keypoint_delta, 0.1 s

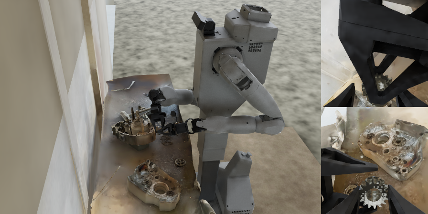R -8 1100 1379, 13 53 -84, -98 20 -2, 35. L 0 1105 1367, -98 20 -2, 13 70 70, 51. Camera 1319, 0 56 83, 100 0 0

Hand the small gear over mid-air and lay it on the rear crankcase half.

R500500500494501500506498500 L499501500500495496501506507
